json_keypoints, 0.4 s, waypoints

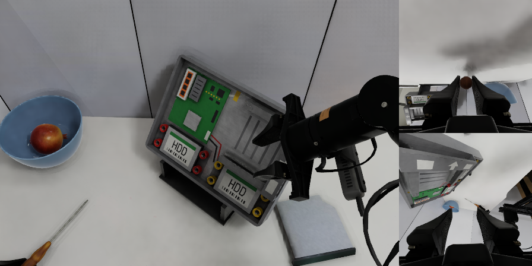R 357 -56 279, 16 58 -80, -98 -1 -21, 52. L 233 400 27, 65 -31 -70, 44 90 1, 24. Camera 28 19 774, 61 5 -79, 6 -100 -2
{"right": {"points": [337.5, -126.3, 374.7, 392.2, -56.0, 286.6, 321.8, -56.6, 271.8]}, "left": {"points": [155.4, 437.0, 110.2, 242.8, 420.0, 26.8, 223.7, 380.6, 26.3]}}

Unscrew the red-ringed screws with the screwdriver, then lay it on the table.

{"right": {"points": [337.5, -126.2, 374.4, 392.1, -55.8, 286.3, 321.7, -56.4, 271.5]}, "left": {"points": [154.1, 435.9, 109.2, 235.5, 408.1, 24.9, 226.8, 390.1, 24.9]}}
